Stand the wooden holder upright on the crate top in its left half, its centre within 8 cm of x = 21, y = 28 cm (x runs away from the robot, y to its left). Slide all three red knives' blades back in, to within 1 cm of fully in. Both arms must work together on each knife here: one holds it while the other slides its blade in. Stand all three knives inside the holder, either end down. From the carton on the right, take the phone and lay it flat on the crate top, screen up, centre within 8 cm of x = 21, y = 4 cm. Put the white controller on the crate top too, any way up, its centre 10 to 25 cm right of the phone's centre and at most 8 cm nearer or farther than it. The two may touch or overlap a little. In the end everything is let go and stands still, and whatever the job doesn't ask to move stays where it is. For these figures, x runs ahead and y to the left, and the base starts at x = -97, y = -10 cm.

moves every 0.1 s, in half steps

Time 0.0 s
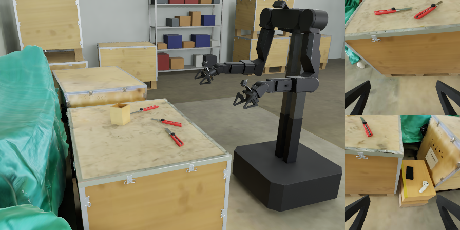C520 R544632777415549482471485595099e655614820 L592638649424555464465512593099e704614682

B504502498
B509504500
B514506500
B517507500
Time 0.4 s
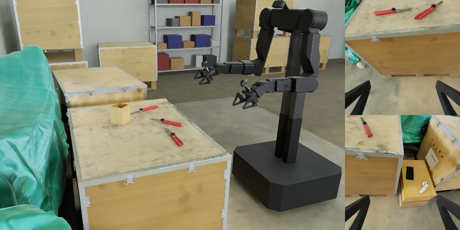C520 R543632776415549482471485595099e654614819 L591638648424555464465512593099e703614681

B519508500
B519508500
B519509500
B519509500
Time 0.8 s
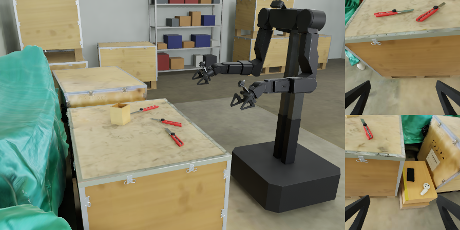C520 R539632773415549482471485595099e650614816 L587638645424555464465512593099e699614678

B519509501
B519509501
B519508500
B519508500
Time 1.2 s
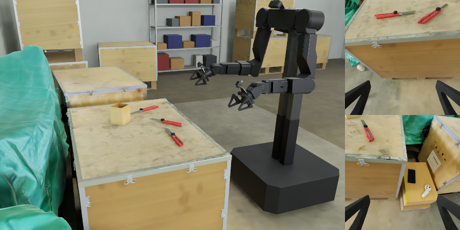C520 R535632770415549482471485595099e646614812 L583638641424555464465512593099e696614675

B519508500
B519509501
B519509501
B519509500
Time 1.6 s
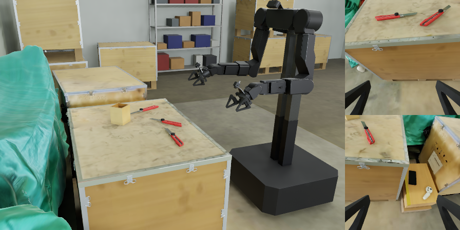C520 R532632767415549482471485595099e643614809 L579638638424555464465512593099e692614672

B519509500
B519509500
B519508500
B519508500
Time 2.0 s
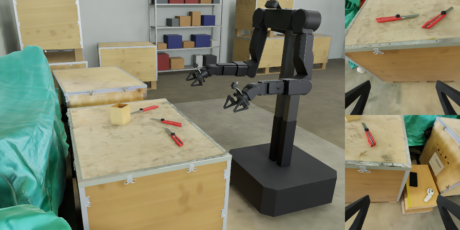C520 R528632763415549482471485595099e639614806 L576638635424555464465512593099e688614668

B519508501
B519509501
B519509500
B519509500
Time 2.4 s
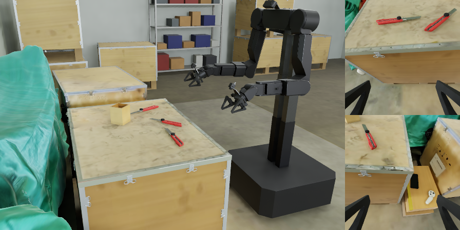C520 R524632760415549482471485595099e635614803 L572638632424555464465512593099e685614665

B519509501
B519509501
B519509501
B519508501
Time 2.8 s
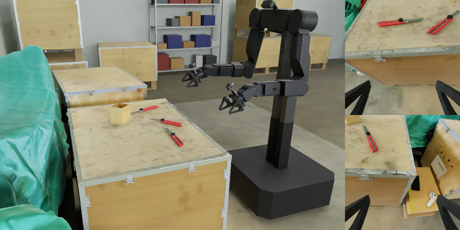C520 R520632757415549482471485595099e631614799 L568638628424555464465512593099e681614662

B519508501
B519508501
B519509500
B518509501
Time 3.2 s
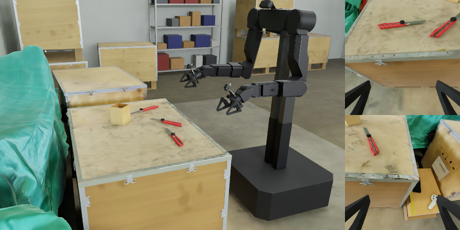C520 R517632753415549482471485595099e628614796 L565638625424555464464512593099e677614659

B518509501
B519509501
B519508501
B519508500
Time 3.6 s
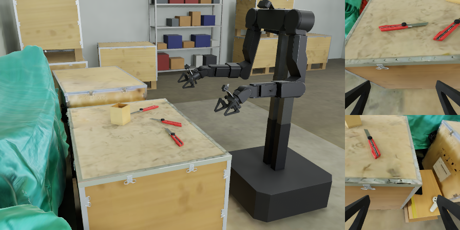C520 R513632750415549482471485595099e624614793 L561638622424555464464512593099e674614655

B519508500
B519509501
B519509501
B519509501
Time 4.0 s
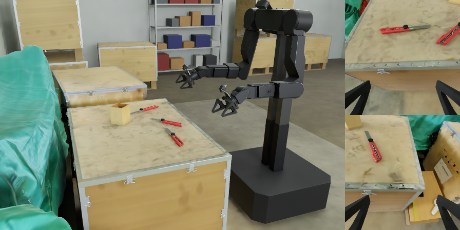C520 R509632747415549482471485595099e620614789 L557638618424555464464512593099e670614652

B519509501
B519509500
B519508501
B519508501
